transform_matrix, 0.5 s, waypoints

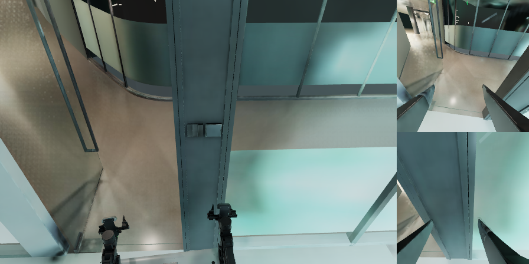R 244 -314 152, 100 -4 -8, -5 -100 -8, 88. L 244 303 132, 99 -1 -12, 0 -99 11, 88. Camera -656 -70 1510, 76 -9 -64, -12 -99 0
right matrix: 0.073 -0.047 0.996 0.244 -0.087 -0.995 -0.040 -0.314 0.994 -0.083 -0.077 0.152; gripper: 0.088
left matrix: 0.118 0.001 0.993 0.244 0.106 -0.994 -0.012 0.303 0.987 0.107 -0.117 0.132; gripper: 0.088

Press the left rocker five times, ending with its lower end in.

right matrix: -0.015 -0.046 0.999 0.252 -0.073 -0.996 -0.047 -0.290 0.997 -0.074 0.012 0.215; gripper: 0.013
